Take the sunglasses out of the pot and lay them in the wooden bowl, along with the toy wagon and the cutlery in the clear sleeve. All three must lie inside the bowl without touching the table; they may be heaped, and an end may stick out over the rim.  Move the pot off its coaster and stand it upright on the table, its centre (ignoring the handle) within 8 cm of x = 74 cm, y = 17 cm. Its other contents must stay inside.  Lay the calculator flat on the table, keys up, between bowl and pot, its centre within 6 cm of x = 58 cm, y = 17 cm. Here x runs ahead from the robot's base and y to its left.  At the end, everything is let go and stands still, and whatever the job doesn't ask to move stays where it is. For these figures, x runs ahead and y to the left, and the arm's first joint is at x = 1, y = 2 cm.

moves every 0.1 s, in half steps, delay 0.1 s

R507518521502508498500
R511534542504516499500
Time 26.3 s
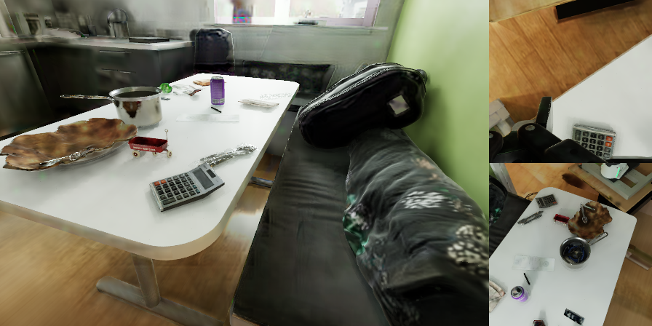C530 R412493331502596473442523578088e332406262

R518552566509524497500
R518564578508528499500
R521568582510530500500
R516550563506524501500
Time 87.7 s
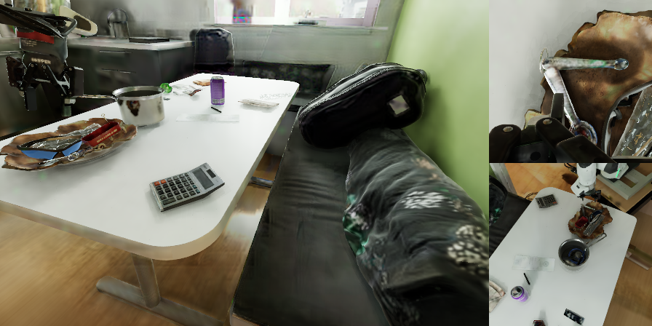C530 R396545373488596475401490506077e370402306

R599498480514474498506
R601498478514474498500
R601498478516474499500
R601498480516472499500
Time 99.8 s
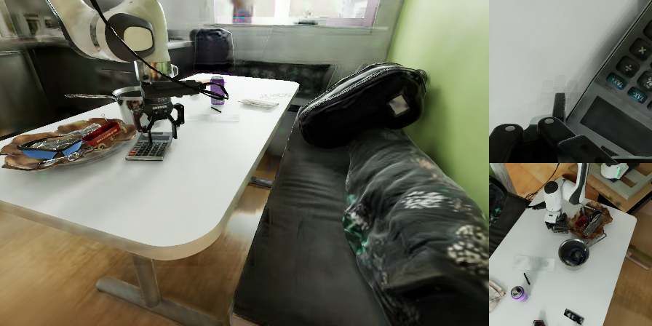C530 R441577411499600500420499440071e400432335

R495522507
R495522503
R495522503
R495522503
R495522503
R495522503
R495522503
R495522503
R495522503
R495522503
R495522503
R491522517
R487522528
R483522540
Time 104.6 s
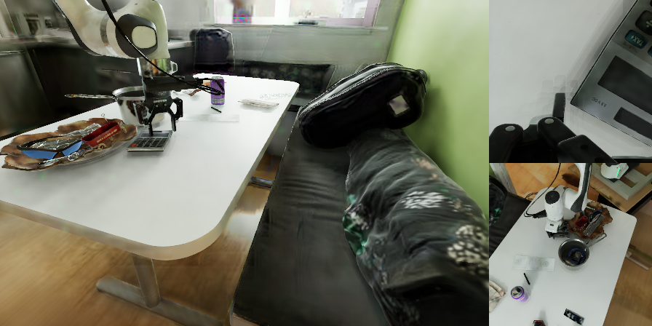C530 R437577425499600500420499441071e399438341

R500374490500480498500
R499354484498466500500
R500358478498460500500
R500370474498462500500
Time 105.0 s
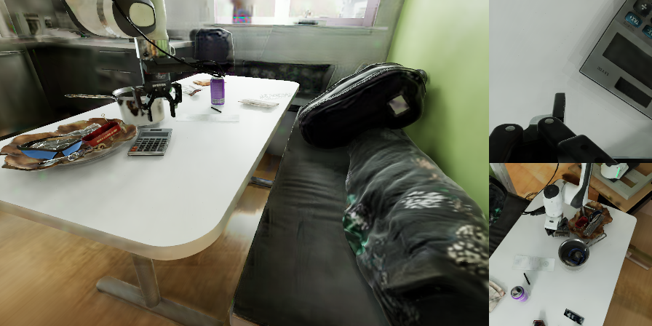C530 R437566427499600500423500436071e397433338

R499410471500472500500
R495446471500482500500
R492472472500488500500
R492484472498490500500
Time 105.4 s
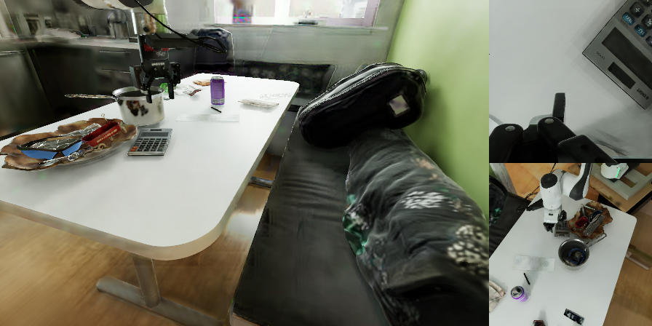C530 R438552428500600500432500427071e395427333

R492484474500492500500
R496482477500492500500
R497480479
R498482486
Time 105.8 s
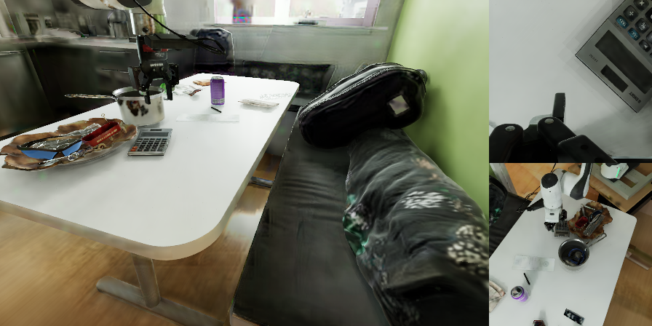C530 R437552426499600499434499425071e395426332

R497486491
R496494497
R496500501
R497504504
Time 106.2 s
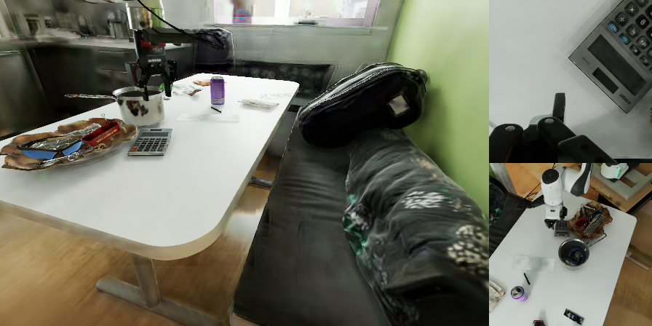C530 R437549424500600499435499424071e394423330

R501506506
R503504507
R503504509
R503504509
R503504509
R503504509
R503504507
R501504506
R501504506
R501504504
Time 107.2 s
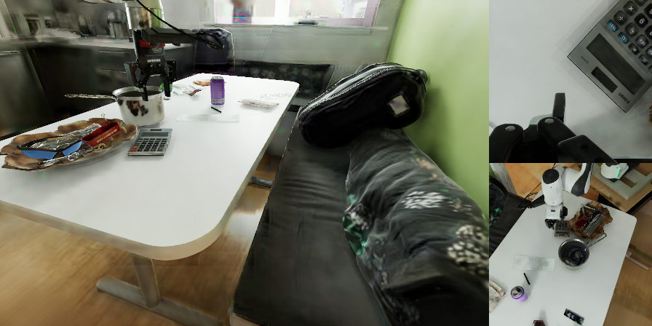C530 R436549424500600499435499424071e394423330

R501504504
R503502505
R503500505
hold
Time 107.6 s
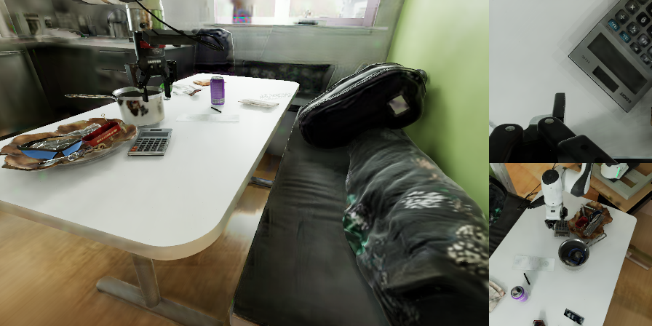C530 R436550424499600500435499424071e394424331

hold
hold
hold
hold
R491492507498492500475
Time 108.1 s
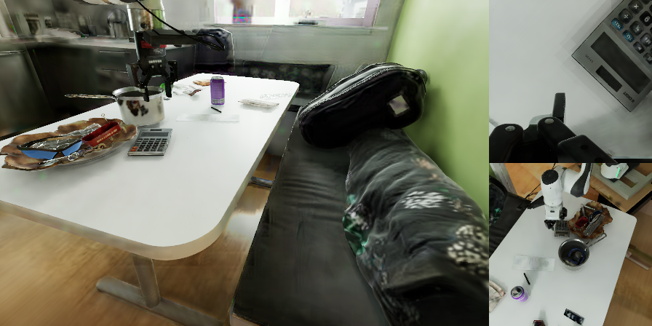C530 R437550425500600500435500424071e395424331

R483486517498482500475
R470476534498466500478
R460468546498456500488
R457462554498448500500
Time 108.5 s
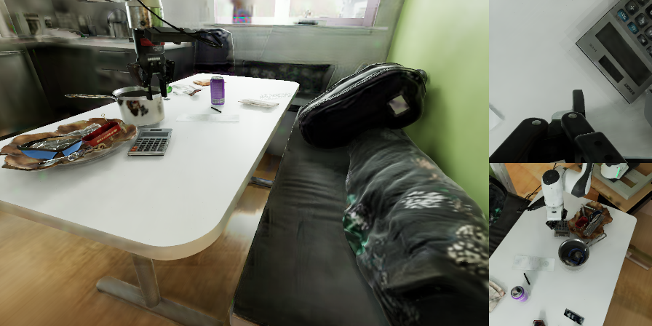C530 R435549427499600501440500420047e394424331

R459462554496444497500
R463462555496442497500
R465464553495442495500
R467466555497442495500
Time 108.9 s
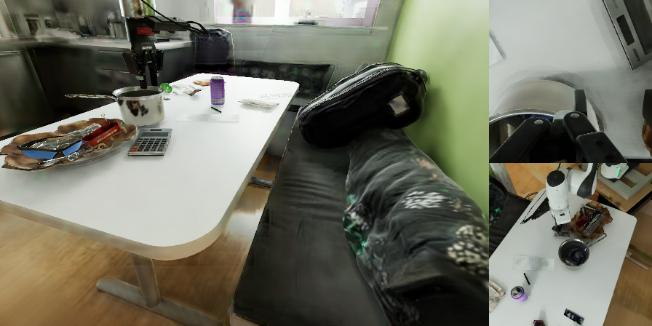C530 R427542436498600502466501406045e393425333

R467466555497442495500
R468466558497442495500
R471466554495446495500
R481476539495458495500
